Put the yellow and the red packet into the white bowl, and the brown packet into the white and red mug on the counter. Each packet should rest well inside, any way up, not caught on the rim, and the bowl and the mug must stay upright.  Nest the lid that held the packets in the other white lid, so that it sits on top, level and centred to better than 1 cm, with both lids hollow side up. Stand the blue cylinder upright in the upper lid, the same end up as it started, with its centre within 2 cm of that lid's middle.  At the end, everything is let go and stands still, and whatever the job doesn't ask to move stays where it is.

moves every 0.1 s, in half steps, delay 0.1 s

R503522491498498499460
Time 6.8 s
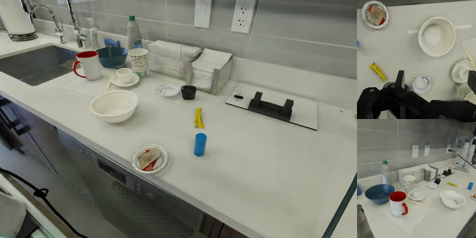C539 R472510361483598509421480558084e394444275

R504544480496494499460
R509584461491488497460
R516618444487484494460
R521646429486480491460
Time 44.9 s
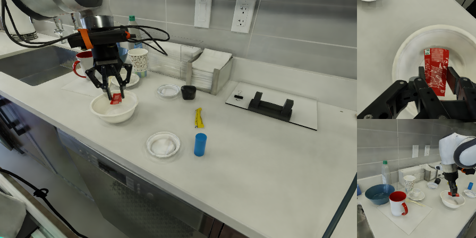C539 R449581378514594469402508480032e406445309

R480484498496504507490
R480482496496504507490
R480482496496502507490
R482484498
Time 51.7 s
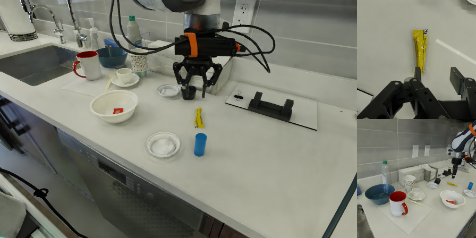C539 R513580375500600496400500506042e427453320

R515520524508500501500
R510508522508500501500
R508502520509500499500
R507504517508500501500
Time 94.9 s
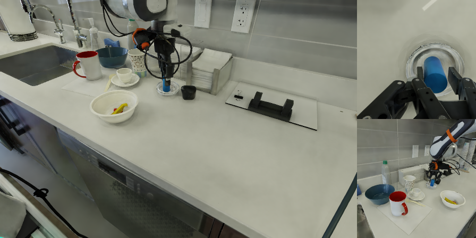C539 R486587415500600499467501594046e422460336

R501486503503500499506
R503480505
R503480505
R499482502
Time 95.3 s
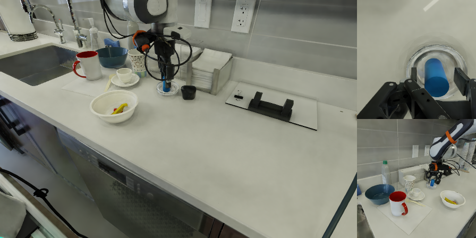C539 R487587416500600499467501594053e422461336

R498486499
R497492497
R496498494
R496502492
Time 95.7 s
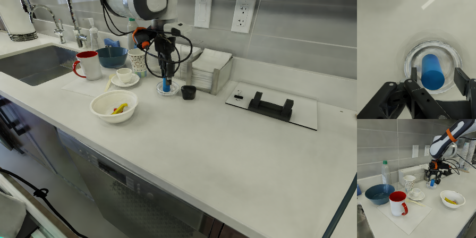C539 R487585417500600500467500594053e422460336

R496504492
R496504492
R496478494
R497452495
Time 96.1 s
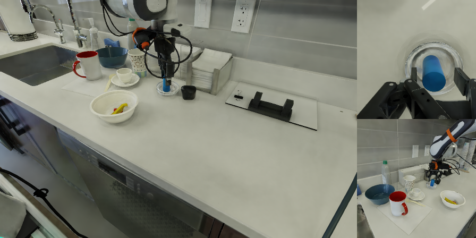C539 R487585416500600500467500594053e421459334

R499412497
R497380495
R502376494
R506384494
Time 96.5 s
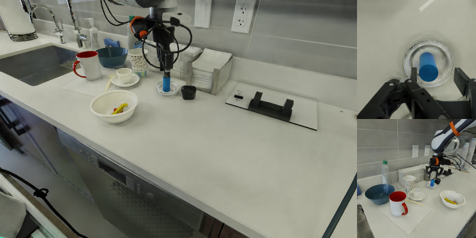C539 R485573417498600502467497594053e419456330

R509426492494502498500
R511462493493502496500
R512490496491502495500
R513502498491502495500
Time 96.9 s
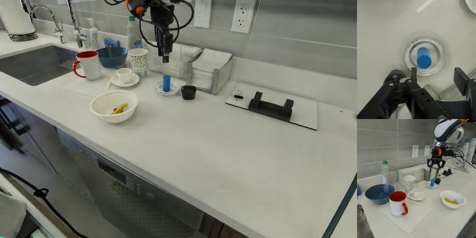C539 R485563416498600503466496594053e418453325

R513504498491502495500
R513504500493504496500
R512502502493502496500
R511502506
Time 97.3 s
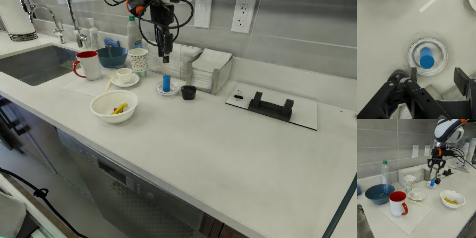C539 R485563415499600501467499594053e418453326

R508502507
R506502506
R503502503
hold
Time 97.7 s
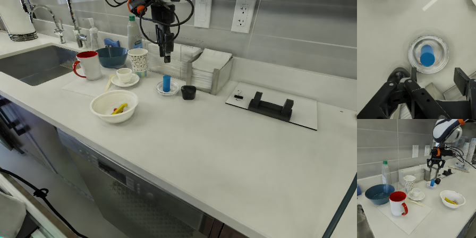C539 R486563416500600499467501594053e418454327

hold
hold
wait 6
R494506513502520501460
R489514528502542501460
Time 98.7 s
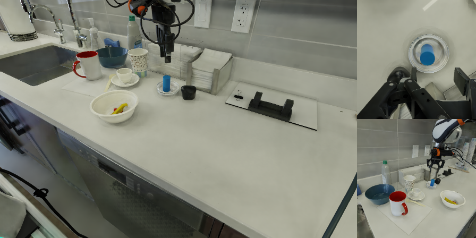C539 R486563416500600499471501596045e418454328

R482526542502564501460
R477536556502578501460
R481546559502586501470
R484552560504590501480
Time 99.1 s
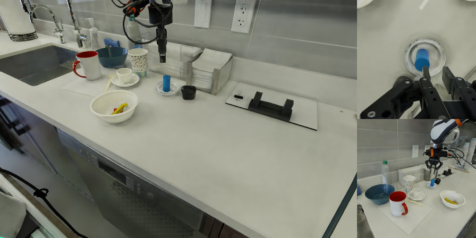C539 R483566420500600498502502600012e417455331

R493562553504592499489
R498570546504594499500
R503580535504586499500
R506588527504580499500
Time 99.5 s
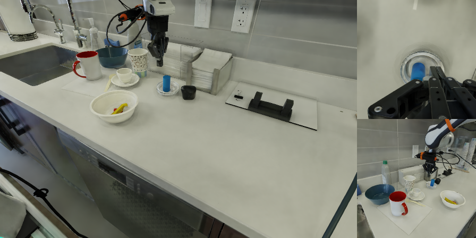C539 R480574425499600497546503589000e417459337

R508586521506554500500
R509580518506534500500
R508562515506518500500
R505546510506510500500
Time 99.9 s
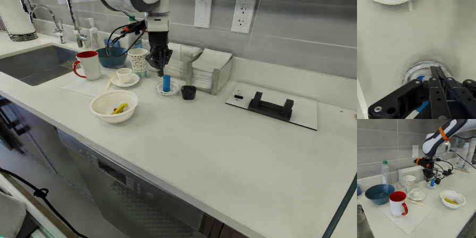C539 R481586426499600497564503577000e417464342

R503534509506506500500
R501528509506504500500
R499522508506504500500
R499518508506504500500
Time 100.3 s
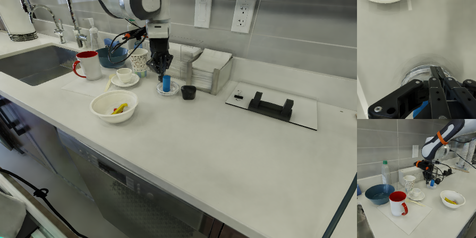C539 R481589426500600497564502577000e418465344

R497514508506504500500
R497512508506504500500
R497512508506504502500
R498512506506504502500
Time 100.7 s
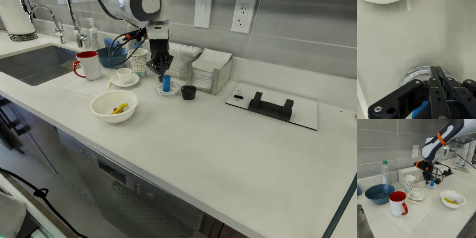C539 R481589427500600498565501576000e418465344

R499510502
R500506500
hold
hold
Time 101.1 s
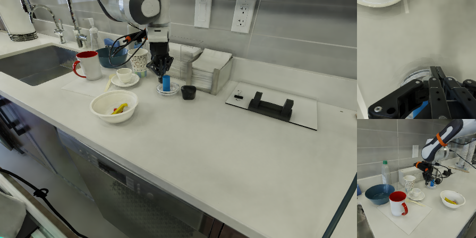C539 R481591427500600500566500575000e418466344

hold
hold
R499472497500498500540
R501446498500498500540
R502410494500498500540
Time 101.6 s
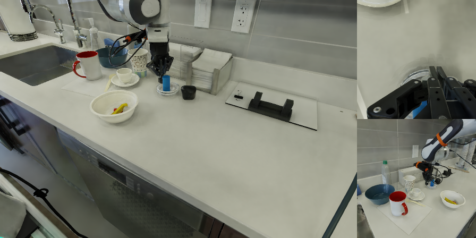C539 R481590427500600500566500575012e417465343

R504380487497498501540
R513368466496498501531
R525368449496498501522
R532388435494498500513
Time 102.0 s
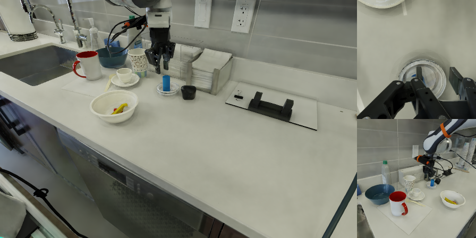C539 R483575426499600502566499575048e416460338

R536410428494498500500
R523444442494498500500
R510470457494498500500
R499486470494498500500
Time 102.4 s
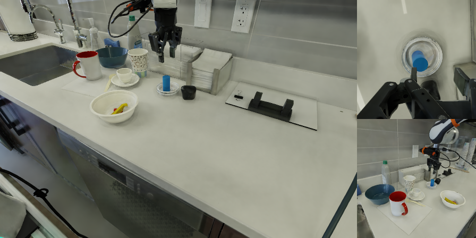C539 R488564420499600503567499575052e416456332

R495492477492496497500
R496490482492496497500
R494488485
R494488492
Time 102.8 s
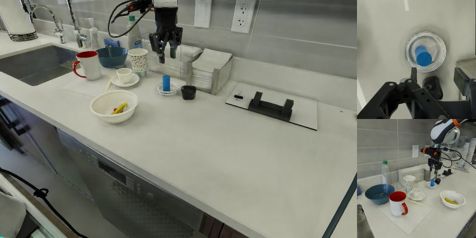C539 R488564418500600500565500576052e416455331

R495490496
R496496499
hold
hold
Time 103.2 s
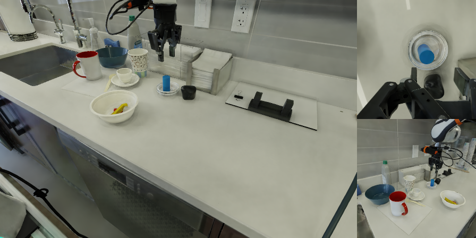C539 R488563417500600500565501576052e416455330

R501504503
R503502503
R503502503
R503502503
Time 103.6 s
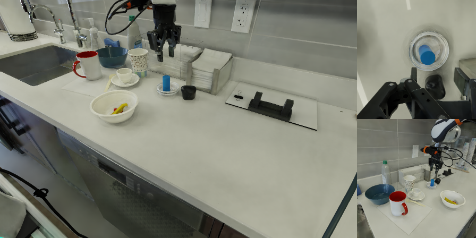C539 R487563417499600499565501576052e416455330

R503502503
R503502503
R503502503
R503502503
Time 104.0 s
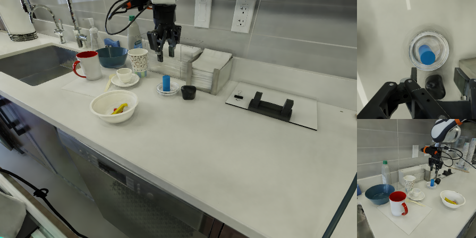C539 R487563417499600499565501576052e416455330

R503502503
R503502503
R503502503
R503502503
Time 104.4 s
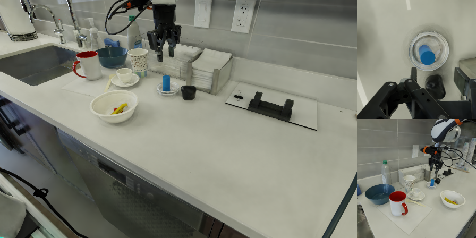C539 R487563417499600499565501576052e416455330

R504502501
R504502501
R504502501
R504500501
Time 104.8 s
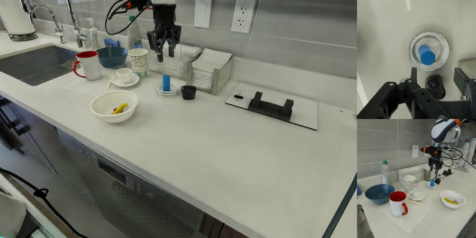C539 R487563417499600499565501576052e416455330

R503500503
done
